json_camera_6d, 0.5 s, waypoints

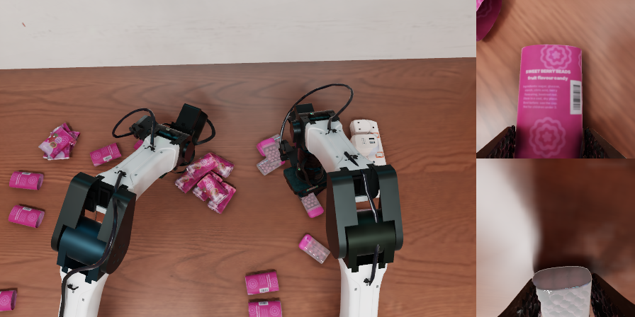R 166 85 955, 8 60 79, 93 -34 17, 35. L -203 -6 994, -44 2 90, 66 -67 34, 42. Camera 920, 0 -42 -91
{"right": {"position": [0.166, 0.085, 0.955], "rotation": [-0.371, -0.722, 0.584, 0.925, -0.340, 0.167], "gripper": 0.035}, "left": {"position": [-0.203, -0.006, 0.994], "rotation": [-0.610, -0.738, -0.288, 0.656, -0.674, 0.338], "gripper": 0.042}}

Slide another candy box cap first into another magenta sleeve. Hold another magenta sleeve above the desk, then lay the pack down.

{"right": {"position": [0.138, 0.068, 0.918], "rotation": [-0.253, -0.780, 0.572, 0.967, -0.225, 0.122], "gripper": 0.030}, "left": {"position": [-0.182, 0.002, 0.943], "rotation": [-0.491, -0.840, -0.230, 0.795, -0.540, 0.277], "gripper": 0.036}}
